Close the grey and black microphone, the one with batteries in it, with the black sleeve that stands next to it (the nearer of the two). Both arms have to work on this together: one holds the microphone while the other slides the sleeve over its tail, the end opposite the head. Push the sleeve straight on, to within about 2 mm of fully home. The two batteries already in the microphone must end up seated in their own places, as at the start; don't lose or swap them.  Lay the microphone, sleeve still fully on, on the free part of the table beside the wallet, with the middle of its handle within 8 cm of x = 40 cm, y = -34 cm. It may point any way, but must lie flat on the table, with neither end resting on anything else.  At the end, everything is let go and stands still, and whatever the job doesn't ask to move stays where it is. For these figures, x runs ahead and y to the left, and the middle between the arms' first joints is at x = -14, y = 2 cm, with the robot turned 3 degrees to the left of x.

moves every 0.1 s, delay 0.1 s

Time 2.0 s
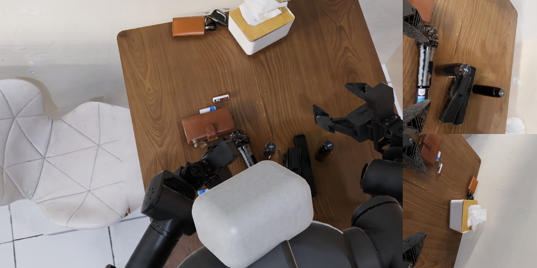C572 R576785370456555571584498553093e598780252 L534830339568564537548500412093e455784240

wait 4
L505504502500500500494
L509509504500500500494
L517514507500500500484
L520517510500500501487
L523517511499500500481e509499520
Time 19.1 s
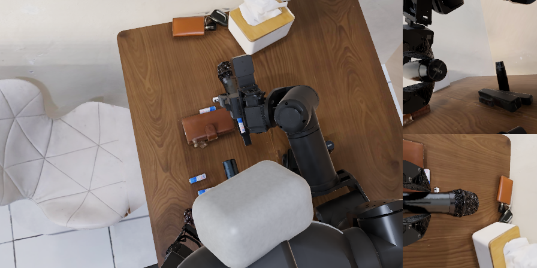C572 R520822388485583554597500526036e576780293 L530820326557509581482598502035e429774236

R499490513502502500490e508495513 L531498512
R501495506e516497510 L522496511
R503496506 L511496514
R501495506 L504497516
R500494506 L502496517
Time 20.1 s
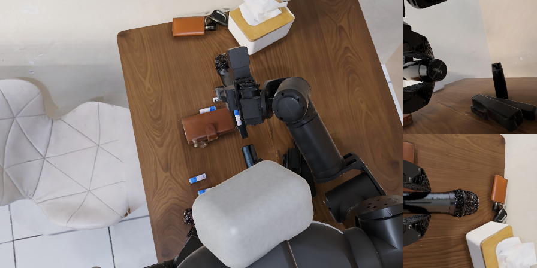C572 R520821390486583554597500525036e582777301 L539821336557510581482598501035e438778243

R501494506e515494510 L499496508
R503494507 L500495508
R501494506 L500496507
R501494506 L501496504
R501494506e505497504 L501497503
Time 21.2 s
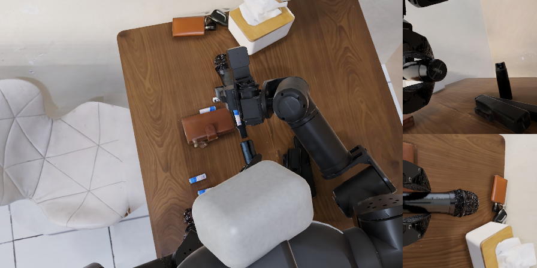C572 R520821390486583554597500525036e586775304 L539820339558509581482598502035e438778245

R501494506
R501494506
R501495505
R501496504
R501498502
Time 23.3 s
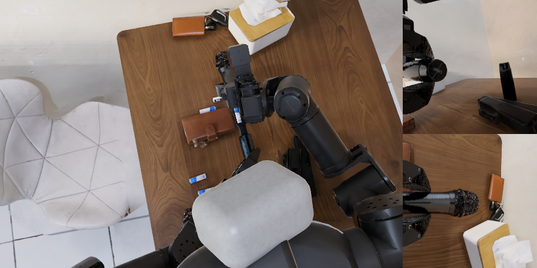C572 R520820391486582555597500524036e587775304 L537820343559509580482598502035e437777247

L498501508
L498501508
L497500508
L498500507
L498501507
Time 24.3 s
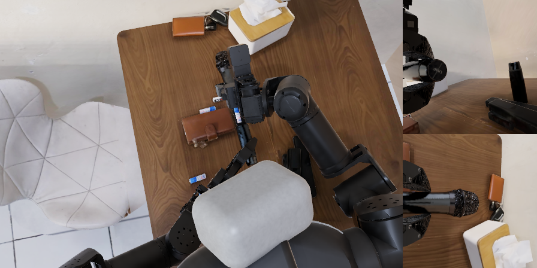C572 R520820391486582555597500524036e587775304 L536819350559509580482598502035e437777251

L498500507
L498500507
L497500509
L496500510
L497500509
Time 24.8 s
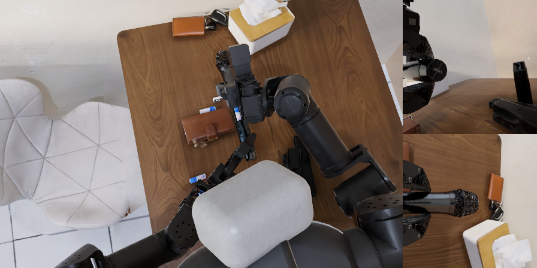C572 R520820391486582555597500524036e587775304 L535819354559510580482598501035e437776253

L497500508
L497500508
L497500507
L497500508
L497500508
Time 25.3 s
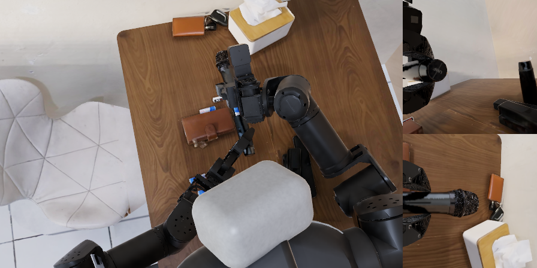C572 R520820391486582555597500524036e587775304 L534819357559510580482598501035e438776255

L497500509
L497500509
L497500509
L497500508
L498500507
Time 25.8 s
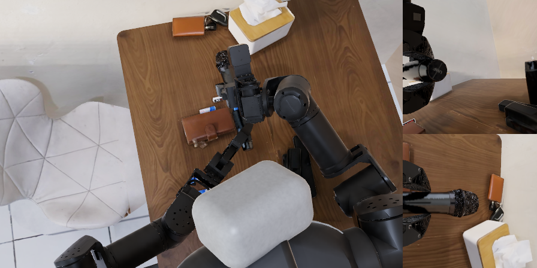C572 R520820391486582555597500524036e587775304 L534819361559509580482598501035e438775257

L498500507
L497500508
L497500509
L497500509
L497500508
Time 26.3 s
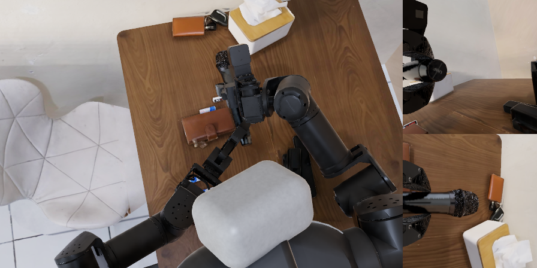C572 R520820391486582555597500524036e587775304 L533819364559509580482598501035e438775259

L497500508
L497500507
L497500508
L497500508
L497500509
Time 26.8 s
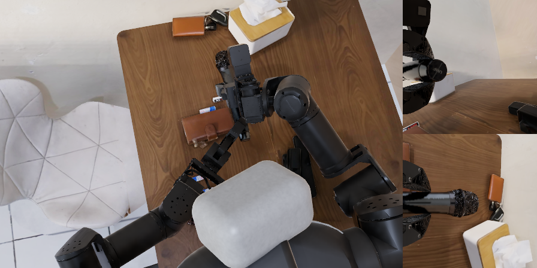C572 R520820391486582555597500524036e587775304 L532818367559510580482598501035e439774261

L497500509
L496499510
L496499510
L496498509
L496498509
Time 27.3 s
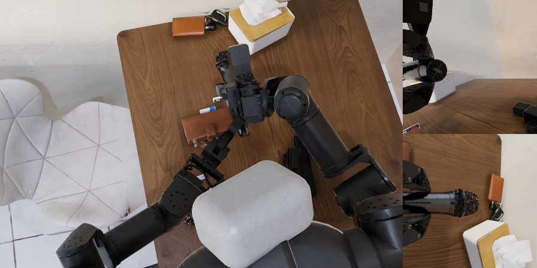C572 R520820392487582556597500524036e587775304 L532819370560510580482598501035e439774263

L494498511
R498500499 L500500500500500500490
R498501498 L500500500
R497501497
R498501498
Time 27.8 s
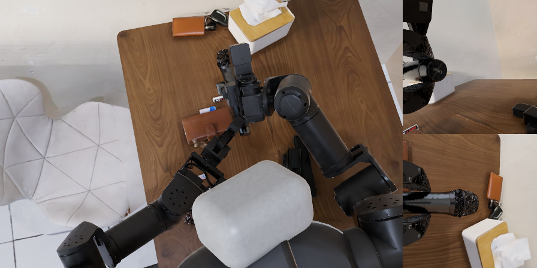C572 R521819392487582556597500523036e587775304 L532818370560510579482598501035e440774263

R498501498
R498501498 L499500501500500500526
R498501498 L500500501500500500526
R498501498 L500500501500500500524
L500501500500500500511
L499502500
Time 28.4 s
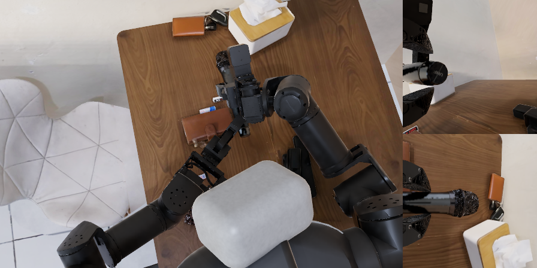C572 R520820391487582555597500524036e587775304 L532818371560509579483598502059e440774263

L499502500
hold
hold
L496501494
L492500489
R507501503500497500490 L485500480
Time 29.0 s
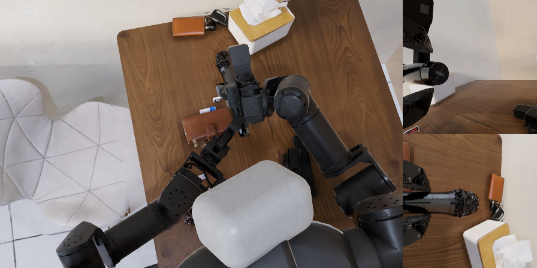C572 R520820391487582555597500524036e589774305 L531818369560509579483598502060e437773262

R514503506500494500490 L482500475
R528506511501490499490e537486512 L480499473
R533506514501487499490e544480513 L480498474
R539508516501487498490 L479497475
R536508515501487499490 L479497475
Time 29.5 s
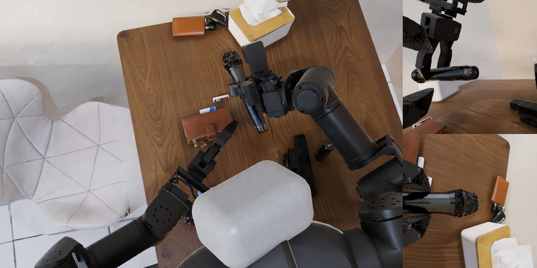C572 R530823395474582551590502543036e603768308 L521816358560509579483598502060e428770253

R537509514501486498490 L478496476
R537509514500486498490 L478496476
R538508515500487498490 L481497480
R538509515501487498490 L485498484
R537510514501486498490 L493499491
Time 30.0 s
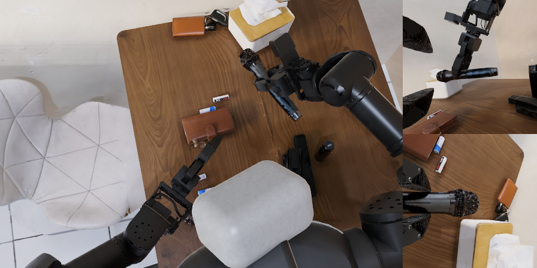C572 R546828401462582543576502564036e619756312 L512813349560509579483598502060e419766246

R538511514500486498490 L497501496
R538512514500487498490 L500501498
R538513515501488498490e505491502 L500501498
R535517513500488499490e500497503 L500501498
R533519511500489499490 L500502498
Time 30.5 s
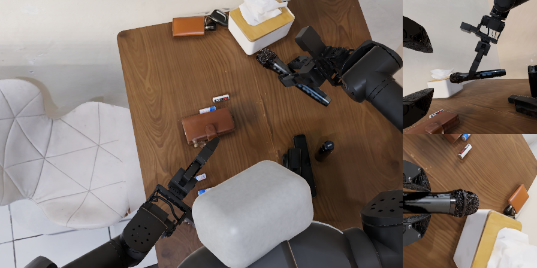C572 R562834406453582532557501582036e624748314 L511813348560509579483598502060e418765245

R522513507500494499490 L499502498
R510515504 L499502499
R502518503 L499502499
R503521501
R504515501500500499490
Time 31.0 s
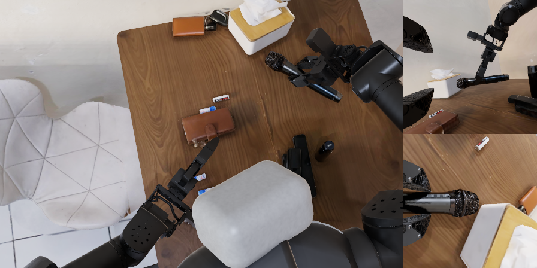C572 R568843408452582529553501585036e621750315 L511813348560509579483598502060e418765245

R503512501 L500501499
R502510501
R501508501
R501507501
R502506501
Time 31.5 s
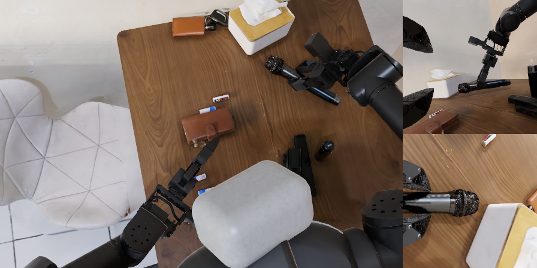C572 R568848408452583529553500585036e618752316 L511813348560509579483598502060e418765245

R502506501
R502506501
R501506501
R501503501
hold
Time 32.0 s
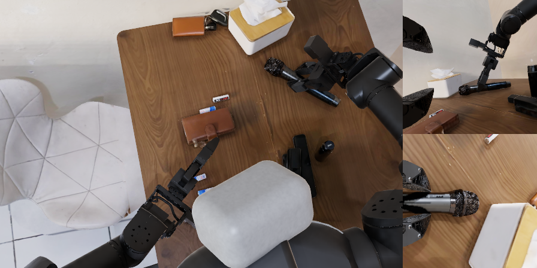C572 R568850408452583529553500585036e617753316 L511813348560509579483598502060e418765245

hold
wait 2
R501500501500500500528
R501500501500500500528
R501500501500500500526
R501501499500500500512
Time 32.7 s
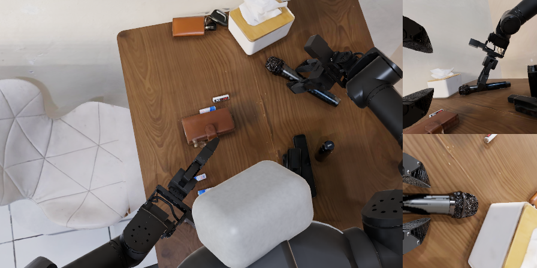C572 R568850408452582530553500585060e617753316 L511813348560509579483598502060e418765245

hold
R501501499
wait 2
R505493497
R509485495
R516473493
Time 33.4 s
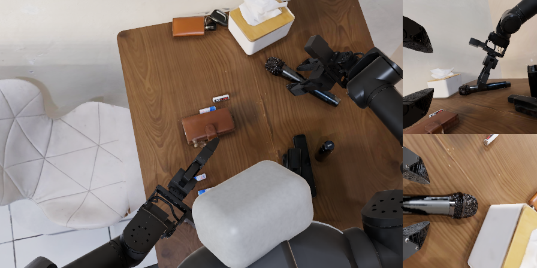C572 R569847407452582529553500585063e620751315 L511813348560509579483598502060e418765245

R517466490
R518462490
R516461490
R514468492
R511475494
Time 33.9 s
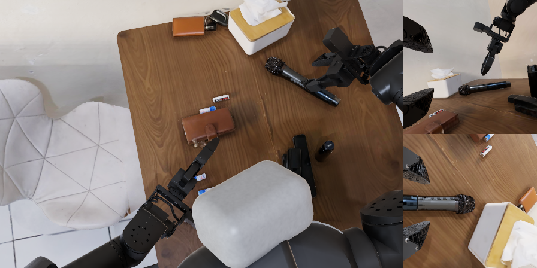C572 R577829403452582530553500585063e632742310 L511813348560509579483598502060e418765245

R506489496
R503497498
R501501498
R500501498
hold
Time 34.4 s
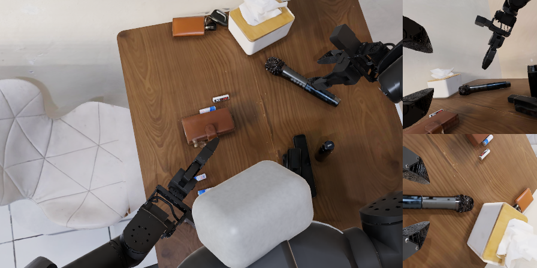C572 R578826402452582530552500585063e635739309 L511813348560509579483598502060e418765245

hold
R501501499
R501501499
hold
hold
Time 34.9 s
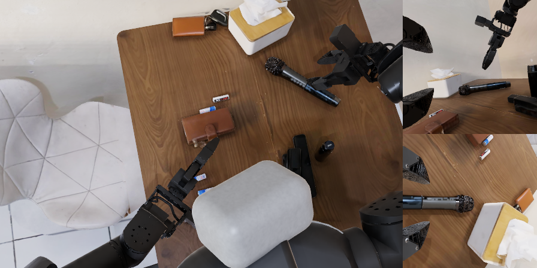C572 R578826402452582530553500585063e635739309 L511813348560509579483598502060e418765245

hold
hold
hold
hold
hold
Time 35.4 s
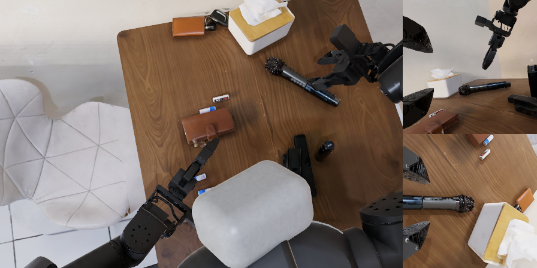C572 R579826402452583529553500585063e635739309 L511813348560509579483598502060e418765245

hold
hold
hold
hold
hold
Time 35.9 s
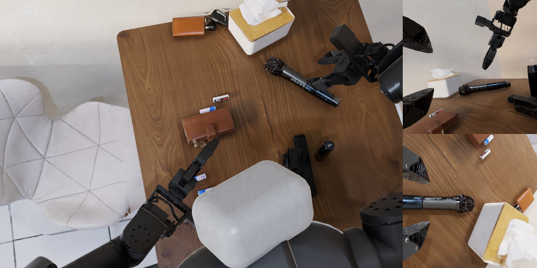C572 R579826402452583529553500585063e635739309 L511813348560509579483598502060e418765245

done
